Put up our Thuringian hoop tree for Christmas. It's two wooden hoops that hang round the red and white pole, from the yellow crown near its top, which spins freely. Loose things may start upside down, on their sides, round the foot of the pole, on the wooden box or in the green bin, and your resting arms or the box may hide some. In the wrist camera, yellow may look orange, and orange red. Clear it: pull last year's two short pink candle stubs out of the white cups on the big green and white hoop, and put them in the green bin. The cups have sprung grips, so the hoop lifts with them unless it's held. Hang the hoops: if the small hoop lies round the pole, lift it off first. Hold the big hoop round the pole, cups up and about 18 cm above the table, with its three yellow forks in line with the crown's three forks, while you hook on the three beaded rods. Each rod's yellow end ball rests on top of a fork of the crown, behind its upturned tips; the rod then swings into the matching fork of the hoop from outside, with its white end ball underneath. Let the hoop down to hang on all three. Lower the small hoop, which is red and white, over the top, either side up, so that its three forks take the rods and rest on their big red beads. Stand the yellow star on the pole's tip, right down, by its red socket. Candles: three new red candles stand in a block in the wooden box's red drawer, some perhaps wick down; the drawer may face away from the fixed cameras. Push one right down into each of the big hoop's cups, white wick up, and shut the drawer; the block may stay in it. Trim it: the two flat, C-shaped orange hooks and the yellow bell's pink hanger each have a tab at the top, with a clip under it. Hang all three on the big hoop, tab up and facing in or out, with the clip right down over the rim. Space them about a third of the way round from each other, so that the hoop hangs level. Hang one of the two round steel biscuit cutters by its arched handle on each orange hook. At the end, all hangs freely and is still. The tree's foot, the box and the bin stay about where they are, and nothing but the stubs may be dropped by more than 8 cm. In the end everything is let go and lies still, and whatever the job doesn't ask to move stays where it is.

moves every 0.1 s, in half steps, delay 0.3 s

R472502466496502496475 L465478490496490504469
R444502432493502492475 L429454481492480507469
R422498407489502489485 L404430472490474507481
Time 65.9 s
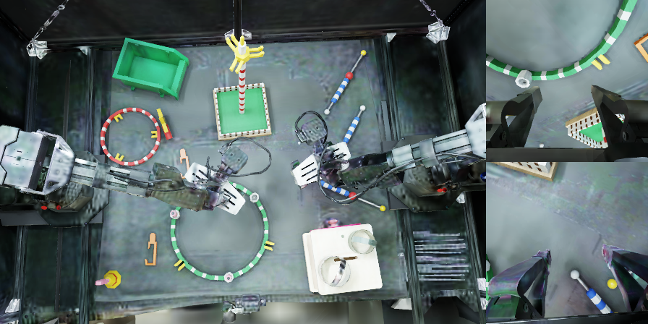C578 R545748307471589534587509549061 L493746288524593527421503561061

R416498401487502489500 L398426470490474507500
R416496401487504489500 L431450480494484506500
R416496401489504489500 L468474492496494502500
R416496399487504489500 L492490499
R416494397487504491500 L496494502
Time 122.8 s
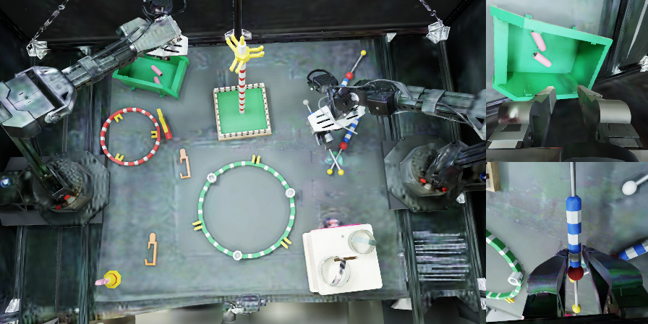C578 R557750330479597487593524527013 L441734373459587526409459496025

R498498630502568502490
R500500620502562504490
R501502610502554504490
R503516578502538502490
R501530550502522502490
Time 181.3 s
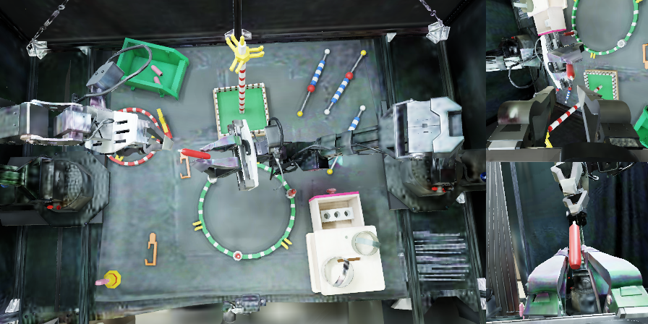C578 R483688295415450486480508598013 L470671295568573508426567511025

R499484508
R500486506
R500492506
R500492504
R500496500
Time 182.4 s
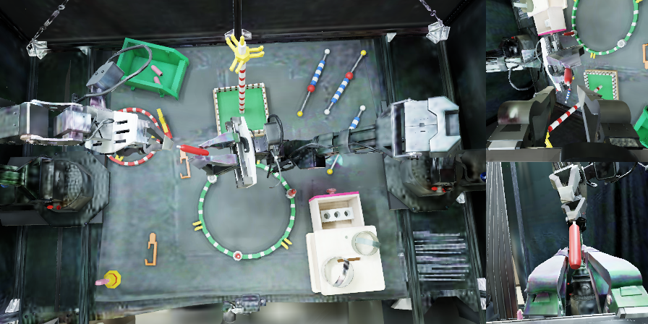C578 R482686296416447487480507598013 L470671294568573507426567512028

L518518501
L516516499
L514514499
L512514499
L512512497
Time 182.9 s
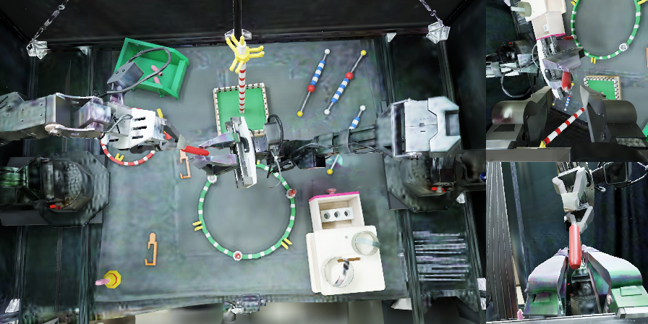C578 R482686296416447487480507598013 L475677296567574503426567511032

L512510497
L512512497
L506508496
L502502496
L500498494
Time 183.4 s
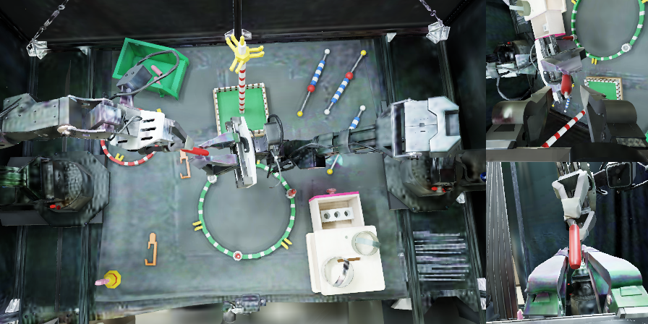C578 R482686296416447487480507598013 L478680297567574503426567511032

L500498496
L500498496
L500498496
L500498496
L500498496
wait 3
L500498500500500500467
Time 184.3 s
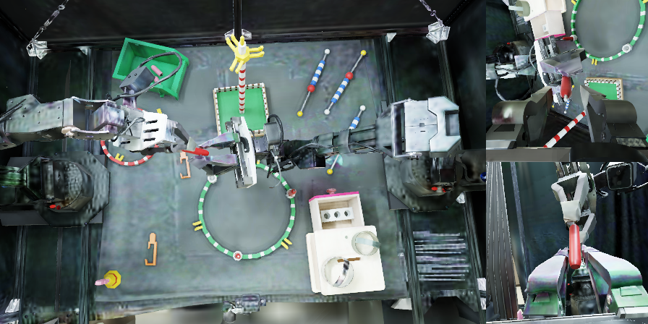C578 R482686296416447487480507598013 L478681296567574503426567511032

L500498500500500500467
L500498500500500500480
L500498500500500500487
L500498500500500500487
L500498500500500500487
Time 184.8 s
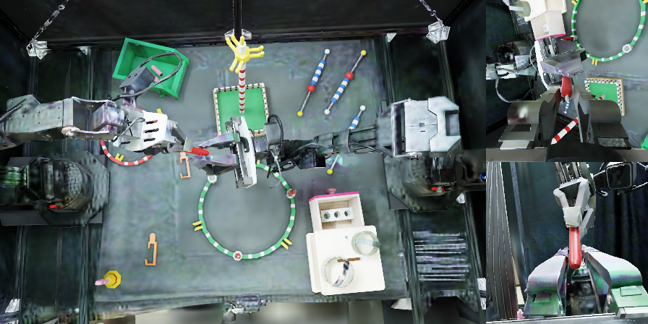C578 R482686296416447487480507598013 L478681296567574502426567511013

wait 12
R502498500500500500518
R500500500500500500518
R500500500500500500515
R500504502
R500504502
R500504500
R500504500
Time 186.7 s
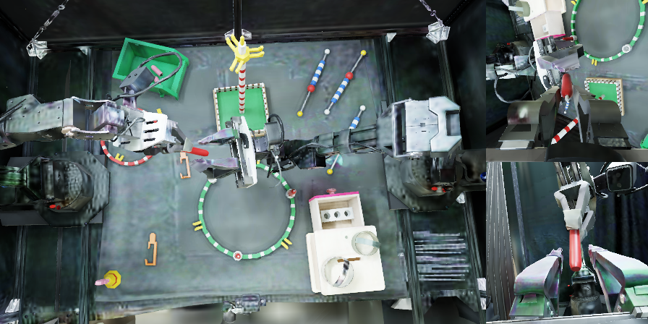C578 R482685296417447487480507598029 L478681296567574502426566511013

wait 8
R516512503
R534524506
R544528509
R547526511
R545542523497504486500 L504538500499498516490
R542556533494508472500 L508578501496494530490
R543568549491510457500 L512616499495492544490
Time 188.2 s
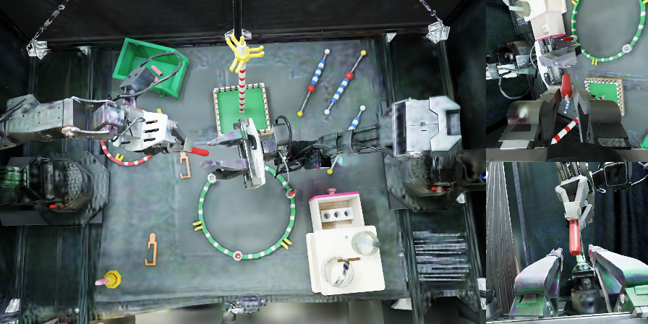C578 R488690297416447486479508597029 L478681296567574502426567511013

R544576561489512449500 L512636499497490552490
R546584563488512443500 L508648497496488558490
R548588559488512443500 L506650496496488558490
R542596535488510443500 L504646496496488556490
R537600514487508445500 L506640496497488554490
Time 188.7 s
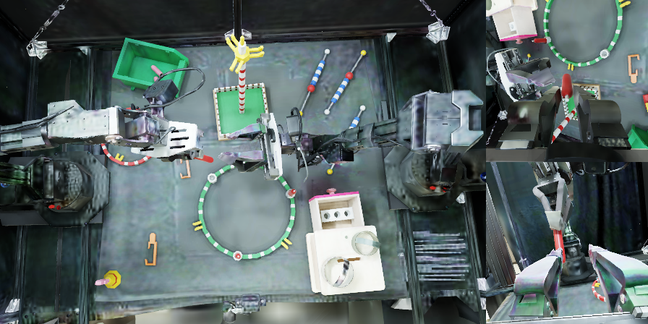C578 R497703305404471494488517598029 L482700296546589503411546504013

R521594485489504449500 L502620496497490544490
R510586469491502455500 L500600498498492534490
R499576452491498459500 L500574500499494520490
R497570448491498459500 L498560498499496512490
R490570441489498455500 L498536500
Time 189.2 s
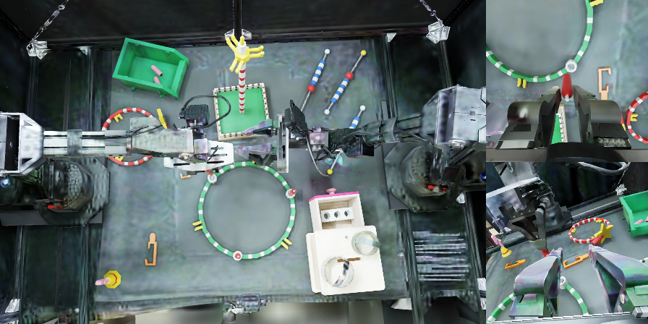C578 R504722311401511501504527596029 L483732295508600503400508495013

R488570435487498453500 L492524499
R489546451492498469500 L490510499
R492524475495498486500 L488506499
R493510492 L486504499
R494508498 L488502499
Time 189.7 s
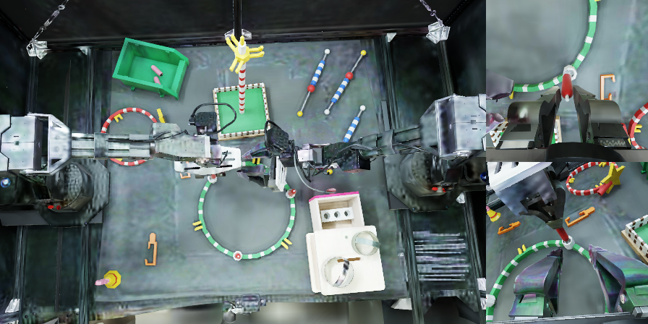C578 R504738299410543498513531594029 L485742295501600502400502494013

R494506498 L488502499
R494506498 L488502499
R496504500 L490500499
R496502498 L494498500
L496496500
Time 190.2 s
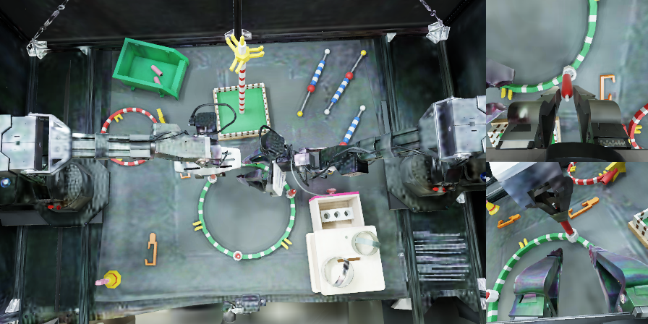C578 R504739298411546497514532594029 L484743295501600502400501493013

L498496500
L500496500
L500496500
L502496500
hold
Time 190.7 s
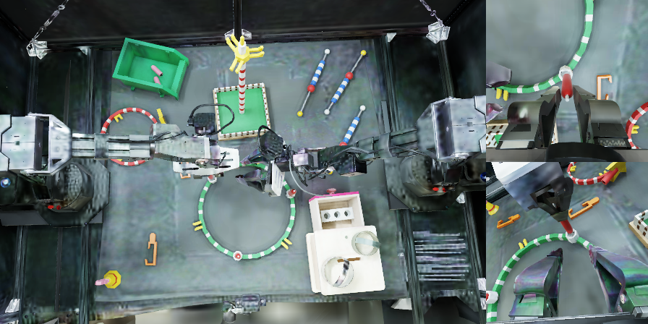C578 R503740298411546497514532594029 L483743295500600502400500493013

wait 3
L502500498
L504502498
L502506498
L502508498
L502510500
L500514500
L500516500
L498518500
L498518500
